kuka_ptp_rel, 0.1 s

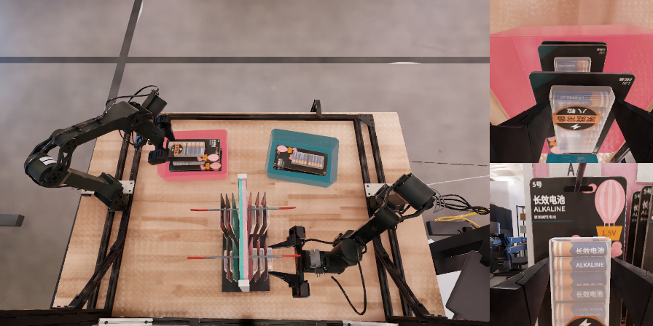R joints 43 110 39 87 41 -11, -213 -64 221, -1 98 22, 100 0 1, 56. L joints 55 78 49 -49 15 -129, 181 273 96, 1 -35 -94, 100 3 0, 56. Camera -312 -7 1026, 42 2 -91, 1 -100 -1

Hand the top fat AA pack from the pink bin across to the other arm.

R: GRIP(14.8)
L: PTP_REL {A1 -0.08, A2 -0.20, A3 0.36, A4 -0.55, A5 -0.01, A6 -0.05}
L: GRIP(15.1)
